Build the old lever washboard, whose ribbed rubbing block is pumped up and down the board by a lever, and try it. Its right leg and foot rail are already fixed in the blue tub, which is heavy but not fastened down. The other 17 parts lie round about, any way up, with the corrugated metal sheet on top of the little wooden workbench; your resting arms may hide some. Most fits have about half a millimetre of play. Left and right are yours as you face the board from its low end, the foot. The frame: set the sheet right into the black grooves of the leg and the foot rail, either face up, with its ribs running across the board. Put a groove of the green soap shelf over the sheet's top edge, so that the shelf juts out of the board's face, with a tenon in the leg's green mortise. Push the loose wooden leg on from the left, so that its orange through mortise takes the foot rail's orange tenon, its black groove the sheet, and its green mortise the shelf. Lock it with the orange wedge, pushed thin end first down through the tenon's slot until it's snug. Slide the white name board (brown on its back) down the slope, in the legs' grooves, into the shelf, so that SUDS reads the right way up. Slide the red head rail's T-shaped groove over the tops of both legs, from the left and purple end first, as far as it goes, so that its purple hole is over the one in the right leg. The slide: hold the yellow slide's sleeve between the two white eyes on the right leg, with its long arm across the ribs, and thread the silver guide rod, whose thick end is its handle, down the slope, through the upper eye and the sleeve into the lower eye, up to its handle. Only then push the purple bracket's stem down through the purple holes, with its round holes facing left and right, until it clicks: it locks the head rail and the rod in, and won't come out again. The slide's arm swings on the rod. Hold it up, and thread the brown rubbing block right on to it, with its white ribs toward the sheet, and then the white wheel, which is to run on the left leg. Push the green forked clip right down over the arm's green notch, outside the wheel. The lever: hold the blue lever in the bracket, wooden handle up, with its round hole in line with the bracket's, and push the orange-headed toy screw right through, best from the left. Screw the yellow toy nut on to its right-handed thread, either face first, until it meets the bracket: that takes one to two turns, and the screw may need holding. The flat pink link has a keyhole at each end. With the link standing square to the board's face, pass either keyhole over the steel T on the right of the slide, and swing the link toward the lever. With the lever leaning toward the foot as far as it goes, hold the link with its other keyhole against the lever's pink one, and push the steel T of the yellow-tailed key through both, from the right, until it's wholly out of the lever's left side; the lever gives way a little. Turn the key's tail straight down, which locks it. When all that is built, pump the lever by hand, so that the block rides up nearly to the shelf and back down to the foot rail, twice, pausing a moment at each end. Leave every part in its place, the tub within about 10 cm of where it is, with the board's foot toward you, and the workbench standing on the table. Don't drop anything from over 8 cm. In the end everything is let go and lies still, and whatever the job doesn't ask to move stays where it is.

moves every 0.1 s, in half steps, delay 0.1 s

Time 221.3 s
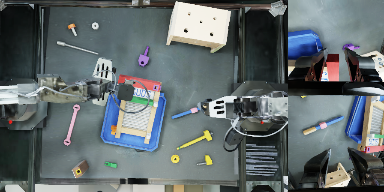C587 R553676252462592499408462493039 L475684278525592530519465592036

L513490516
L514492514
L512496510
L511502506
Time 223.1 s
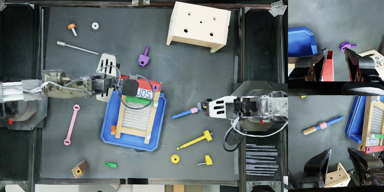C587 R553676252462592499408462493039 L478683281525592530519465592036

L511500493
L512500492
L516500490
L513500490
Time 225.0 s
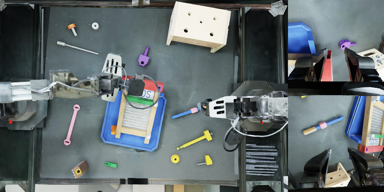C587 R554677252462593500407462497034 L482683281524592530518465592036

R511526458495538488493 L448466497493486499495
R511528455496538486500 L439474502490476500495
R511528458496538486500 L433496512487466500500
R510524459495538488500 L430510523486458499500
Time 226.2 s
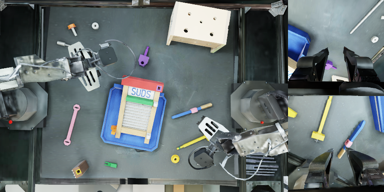C587 R561692229491599506429489570027 L456683287513597520454488588031

R508522452492542491500 L442520517486454499500
R506520451492542491500 L442520517486454499500
R506520451490540490500 L443518516487454500500
R506520451490542490500 L443520516487454500500
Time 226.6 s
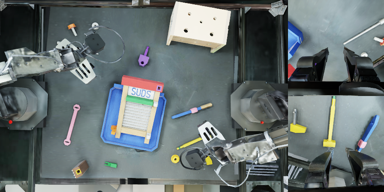C587 R563697221500600504450497587027 L449685290511598516431496573031

R501510467494526495500 L447520514487456500500
R497502482496510499500 L447518514486456499500
R495496491 L449518515486454499500
R495494493 L450518514487454500500
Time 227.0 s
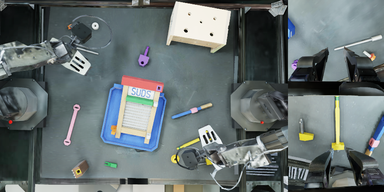C587 R564700218504600501461500592027 L442687292509599511414502552031

R494492495 L451518512487454500500
R495492496 L453518510487454500500
R495494496 L453518510487454500500
R498494499 L453518510487454500500
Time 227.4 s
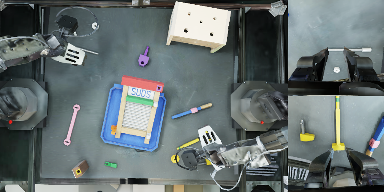C587 R563699217504600501461500592027 L437689295509599508403507525031

R498494499 L456518510486454499500
R498496499 L456516510486454499500
L458516510487454500500
L460518508487454500500
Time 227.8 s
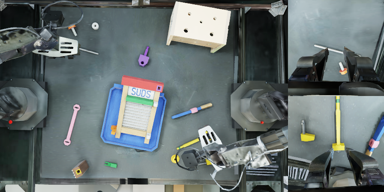C587 R563699217503600501461501592027 L431691298510599504401510497031

L460518508484454500500
L461520510484454500500
L461520510484454500500
L462522508484454500500
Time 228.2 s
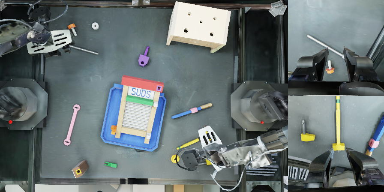C587 R563699217503600501460501592027 L427692302512599501406511469031

L464520509484456500500
L464520509484454500500
L464520509484454500500
L466520511484454497500
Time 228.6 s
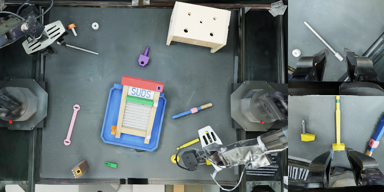C587 R563699217503600501460501592027 L423693305514599498418510443031

L467518512484454497500
L469518513484454497500
L472516516484454497500
L475514518484456497500
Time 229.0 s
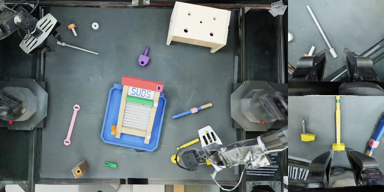C587 R563699217503600501461501592027 L419695308517598495437507423031

L476512519487458497500
L479512516488462498500
L480510512490468497500
L485508506493482499500
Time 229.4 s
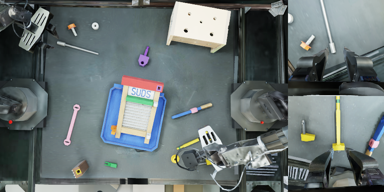C587 R563699217503600501461501592027 L416696312520598494457504410031

L486508504493484499500
L488508505493482499500
L485508509491478498500
L484508510491478498500
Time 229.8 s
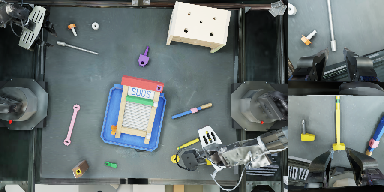C587 R563699217503600501461501592027 L415697314522597494466502406031

L486508507493482499500
L490506500494490501500
L494506495
L494504495
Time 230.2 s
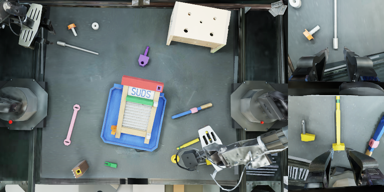C587 R563699217503600501461501592027 L414697316523597494473501404031

L494504495
L494504492
L495504493
L495504493
L497504495
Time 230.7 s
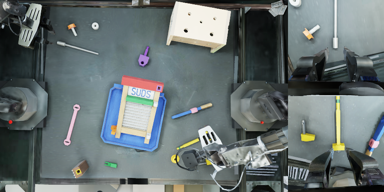C587 R563699217503600501461501592027 L414697315523597493474499404031

L498504496
L500504497
L500502497
L500502497
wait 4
R500522503 L507522498
R502538501 L513540497500500497500
R505550504 L516546500
R509550508 L516540500
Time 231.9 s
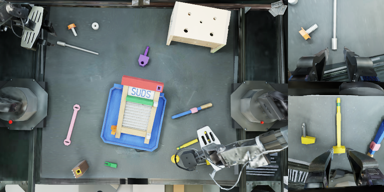C587 R562702216501600499461501592027 L414703315524597493475499403031

R511534509 L511526499
R511530509 L509522495
R509528508 L508520496
R511530509 L508520496
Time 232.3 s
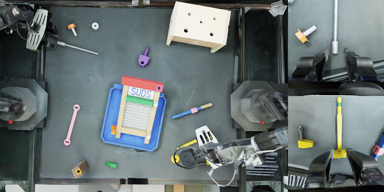C587 R562707216501600499461501592027 L416707315524597493475499403031

R512528510 L508518496
R512528510 L508516496
R511526509 L508516496
R512526510 L507516498
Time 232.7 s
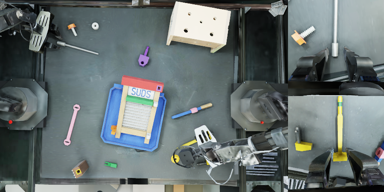C587 R562710216501600499461501592027 L416710315524597493475499403031

R511520509 L507510498
R512516510 L505506497
R511512509 L505502497
R511510509 L503500497
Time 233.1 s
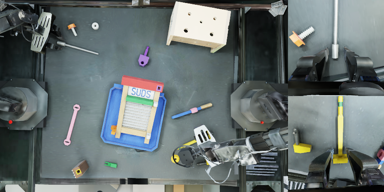C587 R562711216501600499461501592027 L417711315524597493475499403031

R512510510 L503500497
R512510510 L504500498
R508508509
R506506505
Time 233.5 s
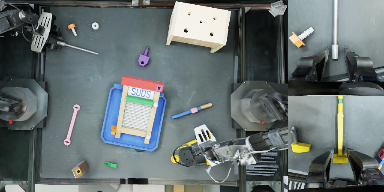C587 R563712217502600500461501592027 L417711315524597493474499403031

R502502504
hold
hold
R499500502502500501473 L500500500501502498469
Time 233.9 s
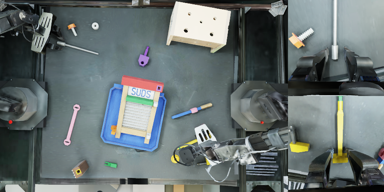C587 R564712217502600500461501592027 L417711315524597493474499403031

R500500500502500501473 L500500500501502498469
R500500500500500500486 L500500500500500500483
R501500498500500500492 L499500502502498501488
R501500498500500500492 L499498502500498500488
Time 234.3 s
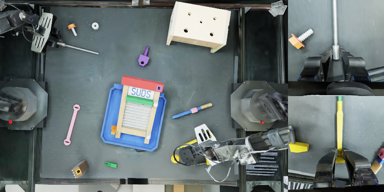C587 R563712217502600501460500592010 L417711314524597493473500404013

R500500500500500500492 L499498502500498500488
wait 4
R496470502 L506468502503504500490
R492438504502502501492 L510436503506506499490
R467410502505508504492 L531412513514516496490
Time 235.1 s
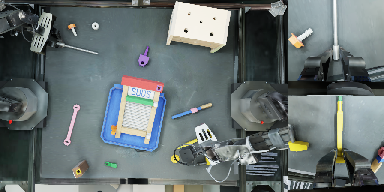C587 R565709218504600502460500592010 L417708314524597493473499404013

R442398502505514507492 L549406519521524494490
R420396507509520508492 L567408519525532492490
R403396511512526507492 L579410520528536492490
R389402513515528507492 L587410517529540490490
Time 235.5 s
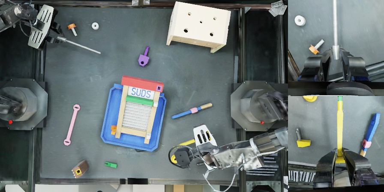C587 R554693220503600508470493595010 L427694316526596500458511410013

R384412516518530507492 L590410514529542490490
R392432515516528508492 L582420507525538492490
R402446513515524507492 L575430507522534492490
R409456511512522507492 L569436504519532492490
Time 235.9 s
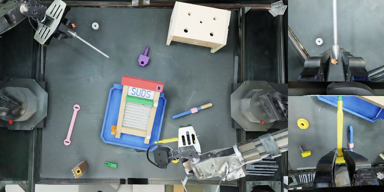C587 R537683223504598518486483597010 L440682316531595505440524424013

R437466508508516506492 L546454507514522496490
R436474509509516508492 L549452504514520496490
R424478510512520507492 L557450500515524494490
R409476513514524509492 L569442497516530493490
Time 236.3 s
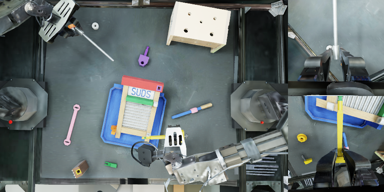C587 R526681224505597525496476597010 L448675316534594508431530434013

R434478511508516506492 L551460498512522495490
R436486509509516508492 L552460499511522496490
R427494510511518509492 L562458497513526497490
R417498513511522509492 L573450493514530496490
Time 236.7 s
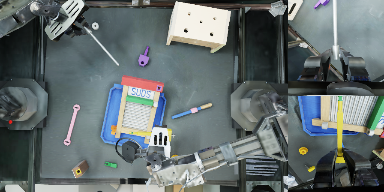C587 R515681226507595531506469595010 L457669314537593508424535445013

R426504515509520508492 L579450485515532494490
R439512515508516509492 L579452485515532494490
R450514514508514509492 L580454488515532494490
R466514511504508508492 L581458483515532497490
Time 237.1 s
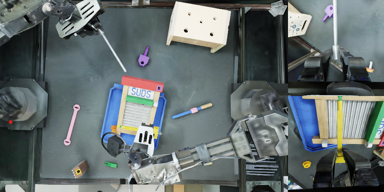C587 R505687228510593536515463592010 L470663311540591507416539463013

R477514509501506508492 L582460482514532499490
R482512509501504508492 L583462480514532499490
R487510510501502508492 L585468479513534497490
R494512508 L586472477513534497490
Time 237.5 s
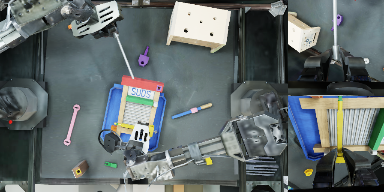C587 R503692229509593536517463591010 L483658307540591505411541481013

R495510509 L586474477513532497490
R496502507 L587478476514532499490
R495492506 L588486474514532499490
R495486503 L588490474514532499490
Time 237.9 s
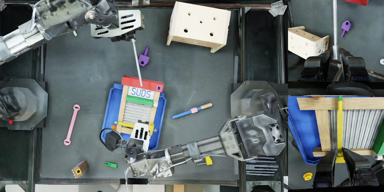C587 R503695230508593536517463591010 L497657302540592503408540500013

R495484503 L562486484510522498490
R495484503 L560492484510520498490
R495484503 L567500485511522499490
R495484503 L578506481511526499490
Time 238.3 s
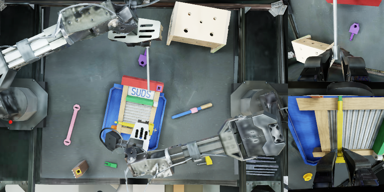C587 R503695230508593536517463591010 L507660299539592502408538513013

R496486502 L560498480510522498490
R496486502 L549500481508518496490
R496486499 L542502483508514496490
R498488499 L537506486507514498490
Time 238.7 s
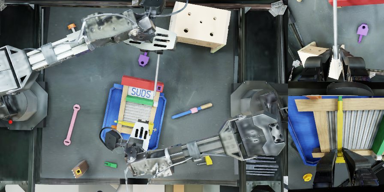C587 R503695230508593537518463591010 L516664295537593501410536524013

R497490497 L534502487507512498490
R498494499 L527494489507510495490
L519492490505508494490
L513490490505506494490
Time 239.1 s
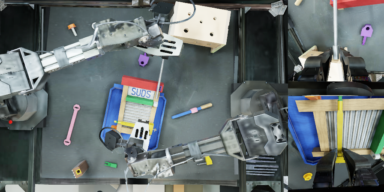C587 R503694230507593536518463591010 L520667293536593501411534529013

L509494492504504495490
L508498491
L506498489
L504500488
